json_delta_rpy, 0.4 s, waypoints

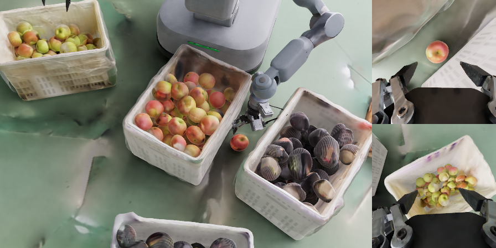R 235 -625 404, 39 -4 -92, 11 -99 9, 101. L 365 307 111, 17 -5 -98, 60 -79 14, 101. Camera 1193 262 1496, -48 -13 -86, -33 94 4

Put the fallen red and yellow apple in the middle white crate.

{"right": {"position": {"x": 0.2, "y": 0.0, "z": 0.1}, "grip": 1.00}, "left": {"position": {"x": 19.2, "y": -1.4, "z": -81.8}, "rotation": {"roll": 0.0, "pitch": 0.1, "yaw": -0.1}}}
